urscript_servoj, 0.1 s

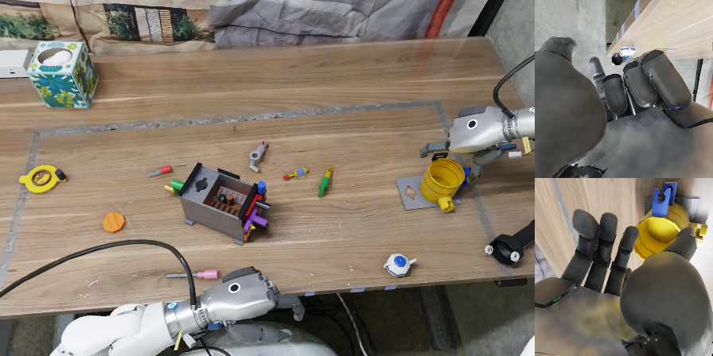R joints 7 -64 -67 -49 -93 64 -39, 546 -437 101, -19 17 -97, 65 76 1, 88, tips -60 111 239, -57 223 238, -92 134 186, -105 129 163, -107 127 139. L joints 64 39 35 -99 53 -46 13, 236 -73 65, -7 -63 -77, 70 -58 41, 22, tips -70 145 218, -69 178 218, -36 153 135, -15 153 131, 1 157 123. Camera 23 -17 876, 55 -3 -84, -5 -100 0
servoj([0.1149, -1.1148, -1.1641, -0.8531, -1.6178, 1.1086, -0.6805]) # right
rq_move(18) # right
set_thumb([-0.060, 0.111, 0.239]) # right
set_index([-0.057, 0.223, 0.238]) # right
set_middle([-0.092, 0.134, 0.186]) # right
set_ring([-0.105, 0.129, 0.163]) # right
set_little([-0.107, 0.127, 0.139]) # right
servoj([1.1130, 0.6782, 0.6157, -1.7282, 0.9171, -0.7987, 0.2337]) # left
rq_move(197) # left
set_thumb([-0.070, 0.145, 0.218]) # left
set_index([-0.069, 0.178, 0.218]) # left
set_middle([-0.036, 0.153, 0.135]) # left
set_ring([-0.015, 0.153, 0.131]) # left
set_little([0.001, 0.157, 0.123]) # left

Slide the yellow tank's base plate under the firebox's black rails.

servoj([0.1266, -1.1305, -1.1926, -0.8685, -1.5976, 1.1025, -0.6710]) # right
rq_move(11) # right
set_index([-0.058, 0.223, 0.238]) # right
set_ring([-0.105, 0.129, 0.162]) # right
rq_move(193) # left
set_index([-0.068, 0.177, 0.218]) # left
